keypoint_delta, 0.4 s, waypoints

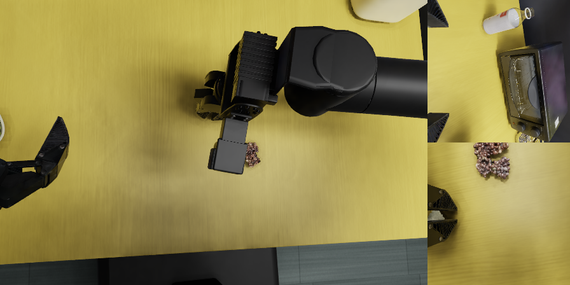R 142 689 150, 0 100 0, -99 0 16, 14. L -135 503 111, 20 59 78, 97 0 -25, 108. Camera 704, 22 97 13, 98 -22 0

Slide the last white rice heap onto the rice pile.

R508499548494500494505500503
